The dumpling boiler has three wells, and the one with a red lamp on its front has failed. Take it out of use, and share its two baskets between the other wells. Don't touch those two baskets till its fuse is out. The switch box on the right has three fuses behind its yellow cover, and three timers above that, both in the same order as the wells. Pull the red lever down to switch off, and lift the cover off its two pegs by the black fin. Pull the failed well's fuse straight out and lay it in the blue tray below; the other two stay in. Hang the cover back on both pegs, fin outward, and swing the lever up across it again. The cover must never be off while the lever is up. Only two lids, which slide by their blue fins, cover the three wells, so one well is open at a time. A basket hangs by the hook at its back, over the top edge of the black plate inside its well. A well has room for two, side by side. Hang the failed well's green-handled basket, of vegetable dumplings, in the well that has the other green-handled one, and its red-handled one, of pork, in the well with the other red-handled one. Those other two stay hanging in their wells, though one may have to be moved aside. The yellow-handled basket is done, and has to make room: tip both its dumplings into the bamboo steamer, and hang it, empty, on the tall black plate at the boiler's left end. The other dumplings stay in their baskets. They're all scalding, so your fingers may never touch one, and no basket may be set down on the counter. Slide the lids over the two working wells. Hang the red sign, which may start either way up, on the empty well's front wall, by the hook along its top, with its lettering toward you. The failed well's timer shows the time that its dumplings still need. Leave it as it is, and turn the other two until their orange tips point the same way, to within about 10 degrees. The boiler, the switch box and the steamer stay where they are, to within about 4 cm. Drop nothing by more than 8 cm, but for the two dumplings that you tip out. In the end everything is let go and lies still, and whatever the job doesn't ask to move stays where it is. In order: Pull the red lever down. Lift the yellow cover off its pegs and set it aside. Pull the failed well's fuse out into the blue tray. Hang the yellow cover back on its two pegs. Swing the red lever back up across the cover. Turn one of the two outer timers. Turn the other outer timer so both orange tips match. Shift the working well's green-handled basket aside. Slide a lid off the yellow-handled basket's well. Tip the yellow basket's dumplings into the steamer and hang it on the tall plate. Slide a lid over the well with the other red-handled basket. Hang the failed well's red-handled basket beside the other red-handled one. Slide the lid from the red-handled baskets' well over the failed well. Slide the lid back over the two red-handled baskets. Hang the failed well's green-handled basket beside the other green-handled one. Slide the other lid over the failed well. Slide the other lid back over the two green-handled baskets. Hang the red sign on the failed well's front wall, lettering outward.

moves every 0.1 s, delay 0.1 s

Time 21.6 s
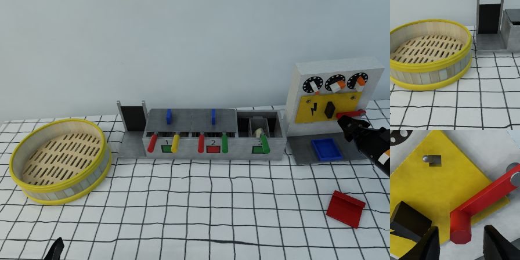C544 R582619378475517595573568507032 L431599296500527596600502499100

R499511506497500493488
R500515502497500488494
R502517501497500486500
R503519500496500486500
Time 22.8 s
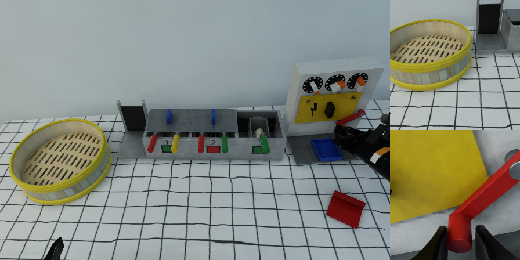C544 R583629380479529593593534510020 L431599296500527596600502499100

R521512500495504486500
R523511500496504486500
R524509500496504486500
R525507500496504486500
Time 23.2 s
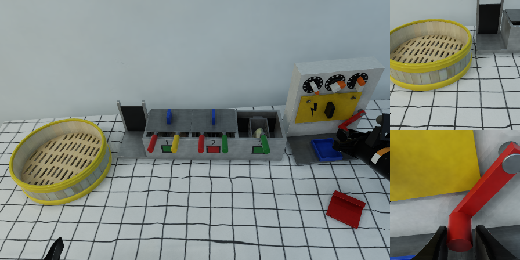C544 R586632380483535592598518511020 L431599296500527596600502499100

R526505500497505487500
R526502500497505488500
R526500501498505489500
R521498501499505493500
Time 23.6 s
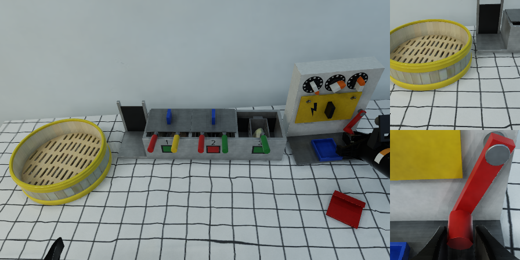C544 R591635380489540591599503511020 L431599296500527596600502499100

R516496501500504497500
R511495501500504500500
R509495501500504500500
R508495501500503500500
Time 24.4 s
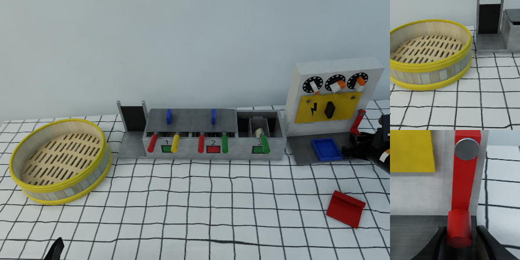C544 R595636380494542591600498508020 L431599296500527596600502499100

R501496501
R500498501
hold
hold
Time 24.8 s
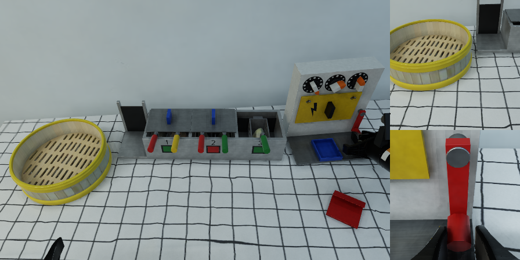C544 R596635380495542591600499506020 L431599296500527596600502499100

hold
R499499497501500500508
R499499493501500500508
R496494476501499500505
R491491459500499500500
R478483459503499500500
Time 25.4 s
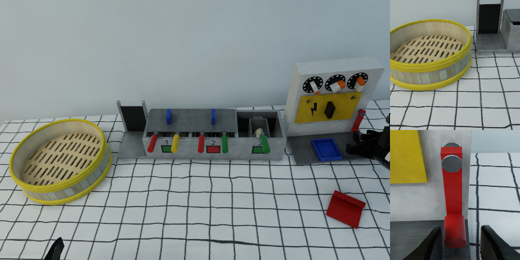C544 R596632377496539592600500505028 L431599296500527596600502499100

R465477467506499500500
R456471483510498500500
R450469493512497499500
R455473504512497499500
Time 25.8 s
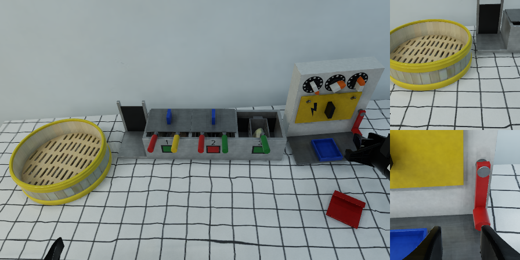C544 R588622368496531595600501504028 L431599296500527596600502499100

R462478510511498498500
R472486509508498498500
R479490508506498498500
R486498504503498499500
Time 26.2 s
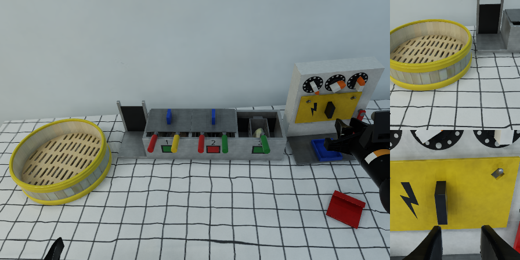C544 R577613371495518598600500505028 L431599296500527596600502499100

R490504501
R492507499
R492509498498498498500
R492510498497498498500
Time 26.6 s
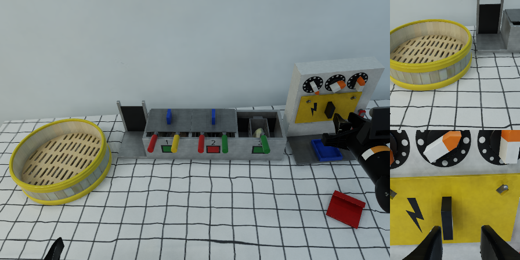C544 R576611372496515599600500504028 L431599296500527596600502499100

R493510498498498498500
R494509498498498499500
R496507498
R497504499
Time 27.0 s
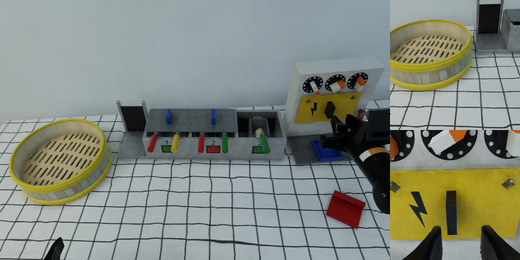C544 R575612372495516599600499505028 L431599296500527596600502499100

R499502499
hold
hold
hold
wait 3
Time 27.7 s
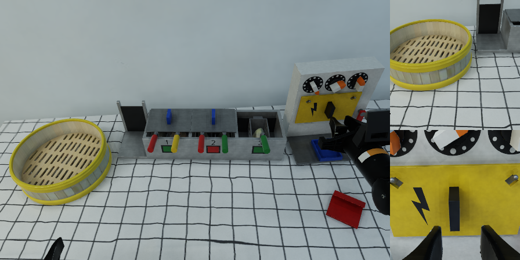C544 R574613372494517598600499506028 L431599296500527596600502499100

hold
R498501509
R496503519
R496503528500499499500
R496503531
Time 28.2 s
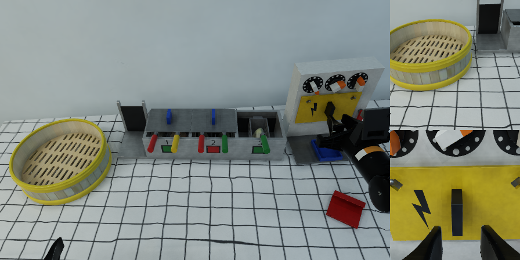C544 R574613375494516599600499507028 L431599296500527596600502499100

R499503521
R499502510
R500501504
R500500503
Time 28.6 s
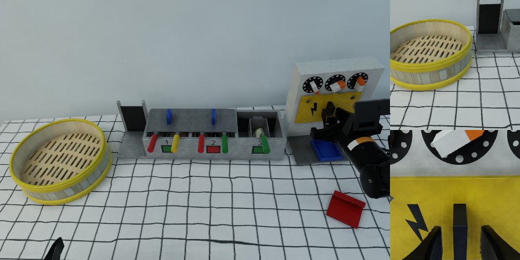C544 R573614381493516598600498507028 L431599296500527596600502499100

R500500503
R500500503
R500500502
hold
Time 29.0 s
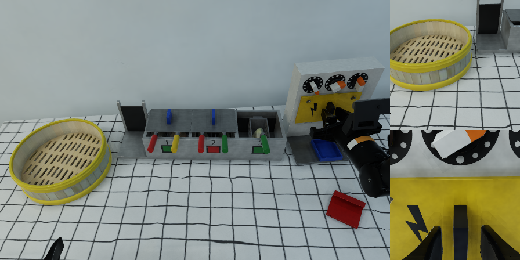C544 R573614382493517598600498507028 L431599296500527596600502499100

hold
hold
R500500500500500500472
R500500500500500500472
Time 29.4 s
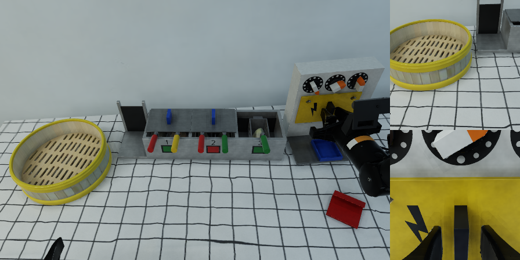C544 R573615382493517598600498507021 L431599296500527596600502499100

R500499500500500500487
R501500500499500500492
R501500500500500500492
R500500500500500500492
R499499498
R500497495
R500495493
R500494490
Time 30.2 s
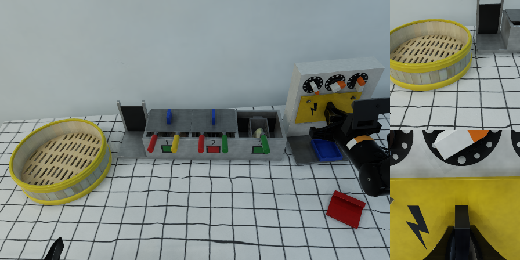C544 R573614381493517598600498507009 L431599296500527596600502499100

R500494488
R501495486
R499499466498500500492
R497501447496499499492
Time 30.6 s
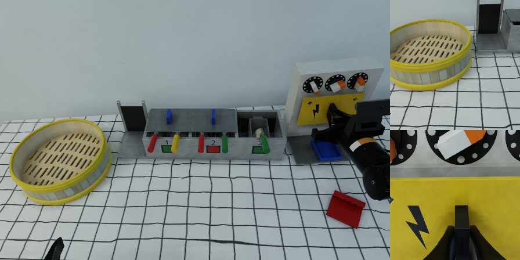C544 R573614378493519598600498507009 L431599296500527596600502499100

R486505440485496498492
R475505442476493497492
R466510444469491496492
R463517443464490494492
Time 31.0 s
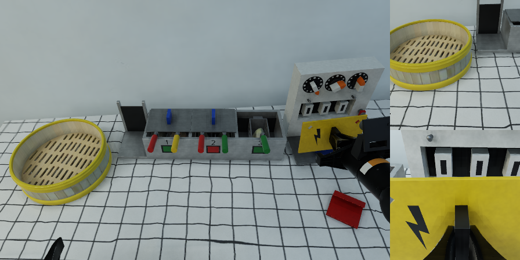C544 R568616359489538592599497513009 L431599296500527596600502499100

R463521441462488492492
R464521441460488491492
R466517445461487490492
R468515447461487489492
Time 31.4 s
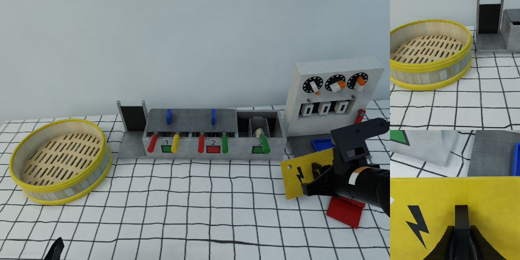C544 R555624339483575563596497529009 L431599296500527596600502499100

R470513449461487487492
R471513451461487485492
R474515453461487483492
R476516454461487481492
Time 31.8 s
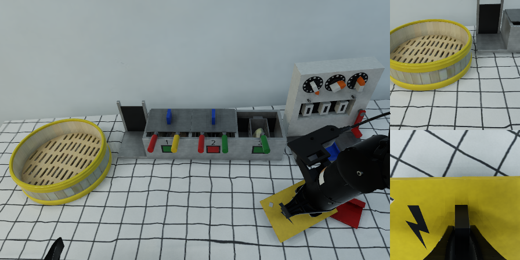C544 R544628323490597522589498546009 L431599296500527596600502499100

R486522464469491484492
R495528473476495487492
R500524485487498493492
R501517493494500497492
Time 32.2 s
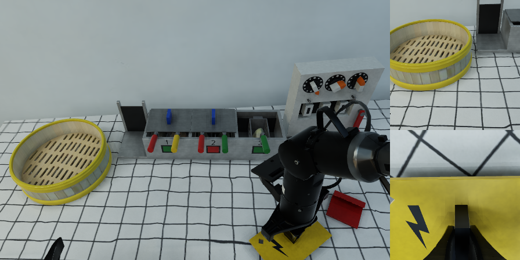C544 R539636313507599490583500556009 L431599296500527596600502499100

R500508497
R500504499
R500502499
R500502499
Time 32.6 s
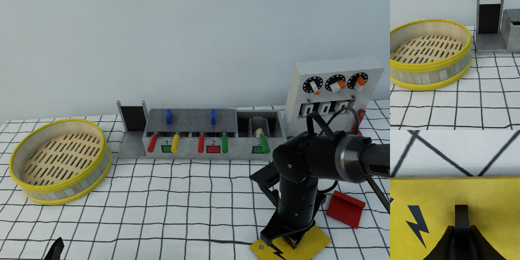C544 R539638312509599486583500556009 L431599296500527596600502499100

R500502499
R500502499
R500502499
R500502498
R500502498
R500502499
R501501499
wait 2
R500501499499500499521
R501501499499500499521
R501500499500500500514
R500498500
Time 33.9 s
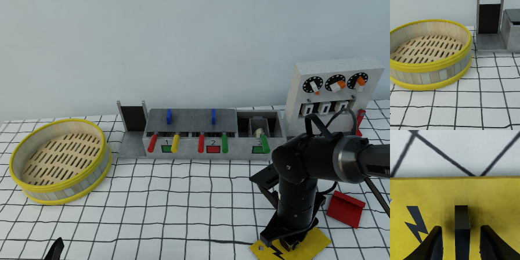C544 R539639311510598485583500556027 L431599296500527596600502499100

R499498501
R499497502
R500479510509502505500
R501462519516504510500
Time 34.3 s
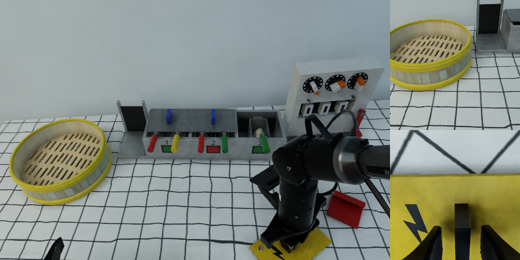C544 R540639311509599486583500556028 L431599296500527596600502499100

R510464533527509514500
R521476543533513517500
R528485551538516517500
R531486557540516516500
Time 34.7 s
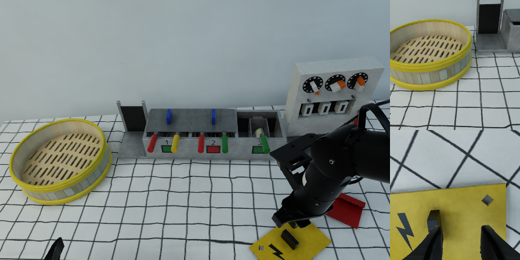C544 R543629321493599514588500547028 L431599296500527596600502499100

R532483562542515514500
R534481565543515513500
R535479566542514511500
R536478565541513509500
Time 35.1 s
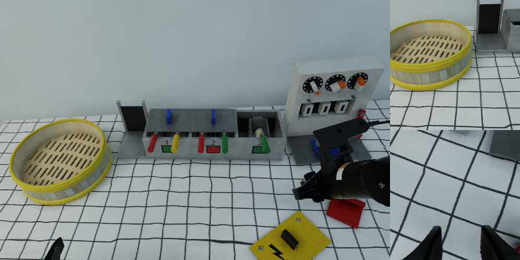C544 R553626340484580558596498529028 L431599296500527596600502499100

R537480564540511507505
R537481562539510506505
R536481562540509505500
R535480561540508504500
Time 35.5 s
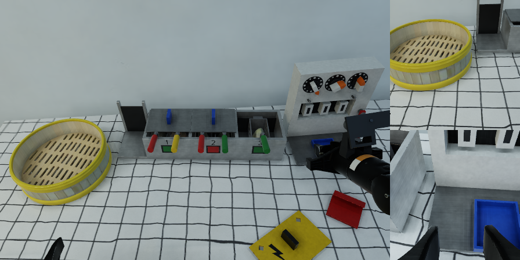C544 R565621361489547588599498513032 L431599296500527596600502499100

R523482553529505503500
R512485543518502501500
R504491525508500500500
R501496513504499500500
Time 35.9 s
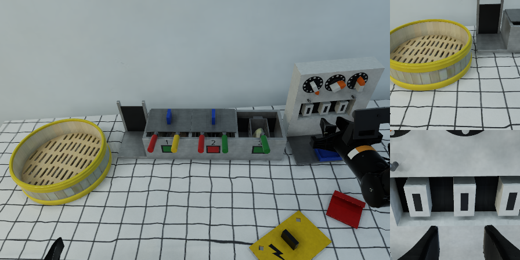C544 R572617378494520598600499507032 L431599296500527596600502499100

R501498505
R502497503
R502496503
R502497503
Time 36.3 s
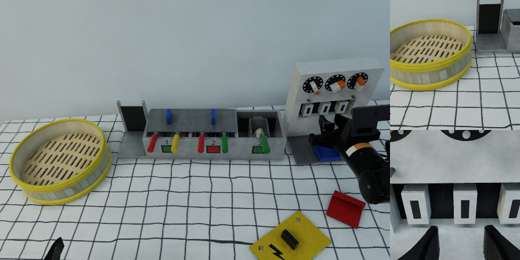C544 R572618379493519598600499507032 L431599296500527596600502499100

R501497503
R500498502
hold
hold
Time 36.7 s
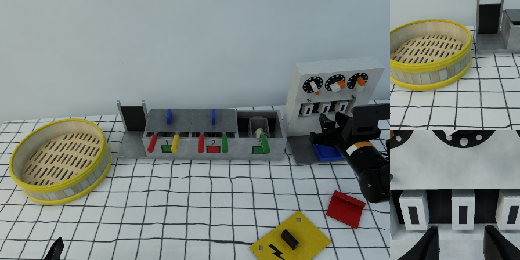C544 R572617380493517598600499508032 L431599296500527596600502499100

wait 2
R501501507
R502502514
R501502512
R501504506
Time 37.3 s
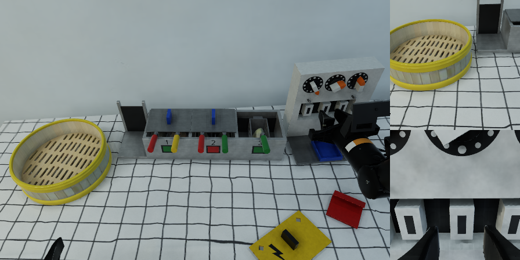C544 R573616383493516599600499508032 L431599296500527596600502499100

R500505505
R500505507
R499504510
R499503512
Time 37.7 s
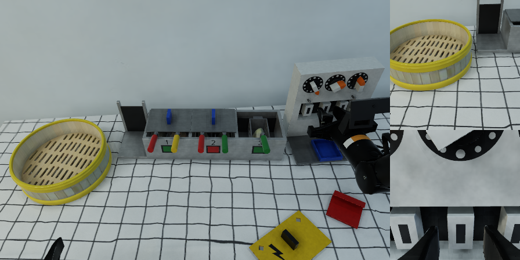C544 R573616385493515599600499508032 L431599296500527596600502499100

R499504508
R499504503
R499504500
R499504500
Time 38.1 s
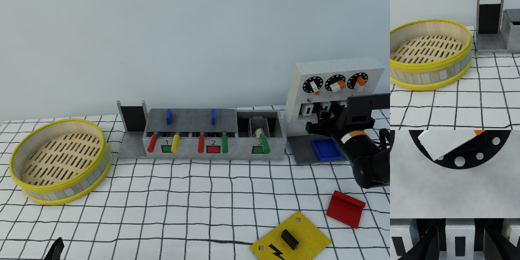C544 R573616388493516599600498507032 L431599296500527596600502499100

R499504500
R499503499
R499503499
hold
hold
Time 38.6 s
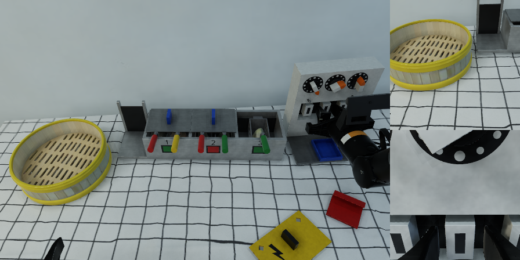C544 R573617388493517598600498507032 L431599296500527596600502499100

hold
hold
R499500500500500500468
R499500500500500500468
R500500500500500500482
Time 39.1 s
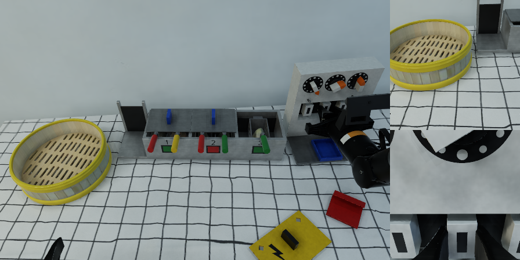C544 R572617388493517598600498508019 L431599296500527596600502499100

R500500500500500500482
R501500500500500500482
R501500493
R501500487
R501500481
R502501479
R502501470
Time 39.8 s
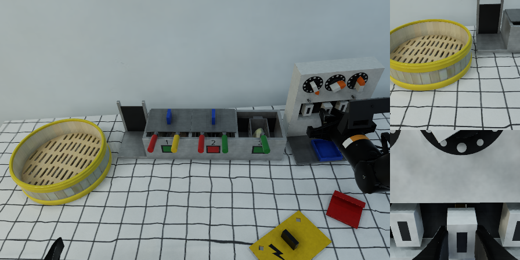C544 R573618384493518598600499508019 L431599296500527596600502499100

R503499463499500500490
R503502468492501499490
R503509477484501498490
R503515487480501498490
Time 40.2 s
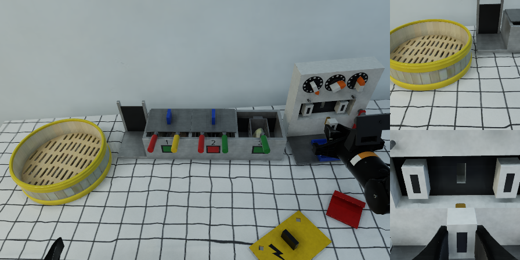C544 R573621373493526596600499507019 L431599296500527596600502499100

R503520490478501498490
R502515494483501498490
R501507498489500499490
R500499501496500499490
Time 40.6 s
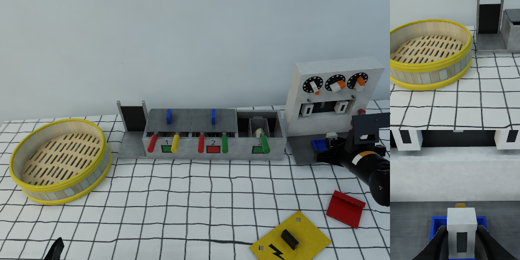C544 R574629369495548587600498507019 L431599296500527596600502499100

R500494503
R500492503
R499491504
R499491503
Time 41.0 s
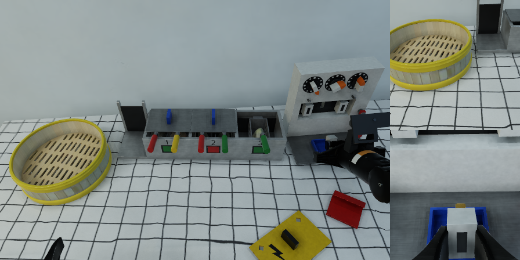C544 R574630369495552585600498506019 L431599296500527596600502499100

R499491504
R500492503
R500495502
R500497501
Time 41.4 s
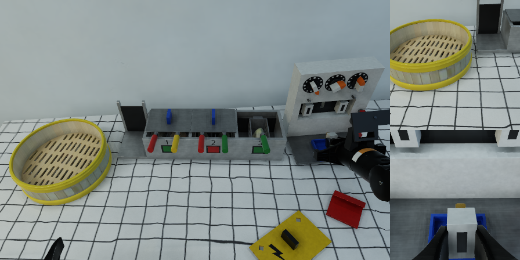C544 R574628370495550586600498507019 L431599296500527596600502499100

hold
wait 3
R500506500498500501490
R500511501496500501490
R499517501493500501490
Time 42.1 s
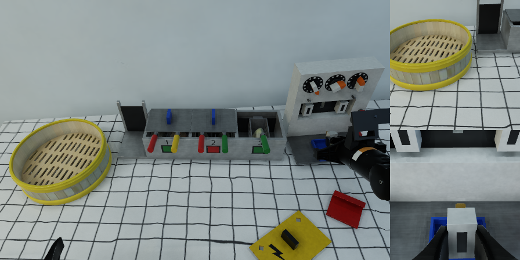C544 R574628370495550587600498507019 L431599296500527596600502499100

R499522499492500501490
R499520498493500501490
R499515497495499501490
R499510498497499500490
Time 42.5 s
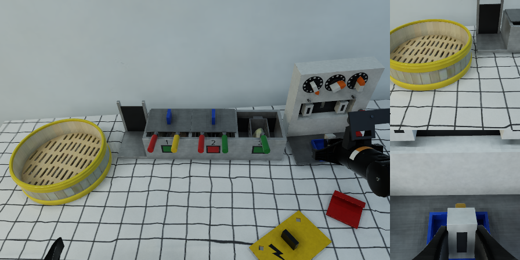C544 R574631371495554584600499507019 L431599296500527596600502499100

R500508498
R501508498
R501509498
R501507498
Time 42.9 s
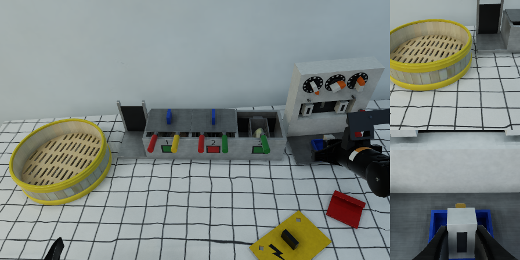C544 R574632371494555584600499507019 L431599296500527596600502499100

R501504499
R501502499
hold
hold
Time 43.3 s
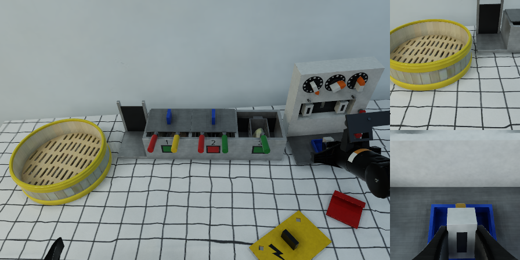C544 R574633370494556583600499508019 L431599296500527596600502499100

hold
R501500500500501501514
R500500500500501500512
R500500500500500500509
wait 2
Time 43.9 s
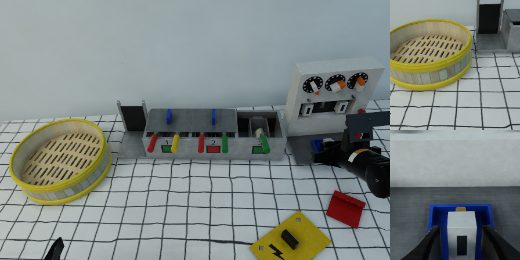C544 R574633370494556583600499507029 L431599296500527596600502499100

hold
R500484487
R500467473
R489466459492497499500
R478474452486495497500
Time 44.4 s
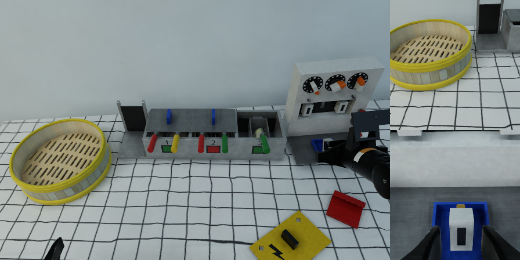C544 R574627366495556583600499507029 L431599296500527596600502499100

R468489448478491496500
R460499445475488494500
R461505443472488494500
R461506445471487493500
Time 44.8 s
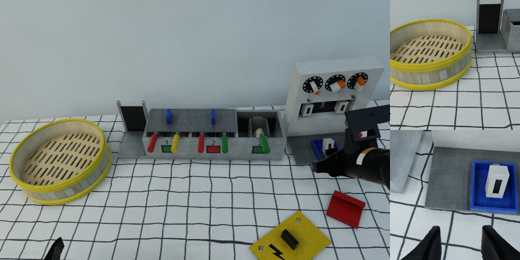C544 R564622349491573567598497517029 L431599296500527596600502499100

R461506446470485492500
R460506446469484491500
R462508445467483489500
R463511446465482488500
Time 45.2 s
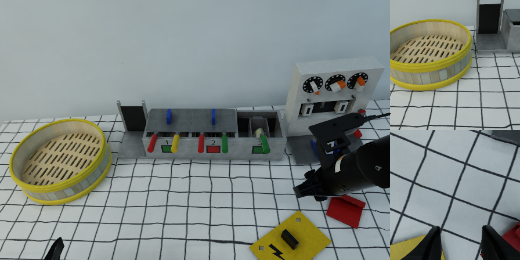C544 R551624332490592537594496535029 L431599296500527596600502499100

R469515451467484487500
R474516456470486487500
R482512467477490490500
R488508475483492493500
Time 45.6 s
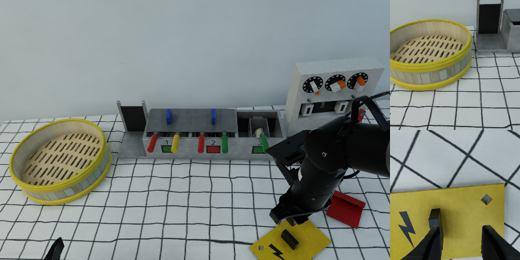C544 R540628318500600503586499551029 L431599296500527596600502499100

R494504485490495496500
R497502491495497498500
R499500494497499499500
R499500495
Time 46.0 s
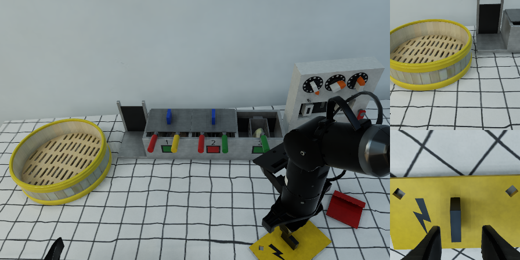C544 R538630315504600494583500555029 L431599296500527596600502499100

R499500495
R500501495
R500501496
R500500498
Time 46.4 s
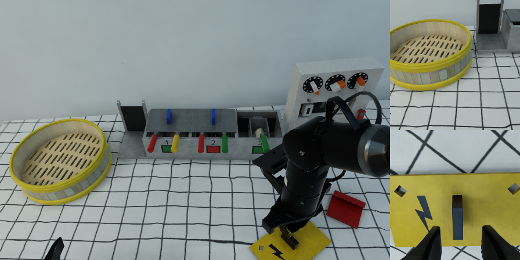C544 R538630314504600493583500555029 L431599296500527596600502499100

hold
hold
hold
hold
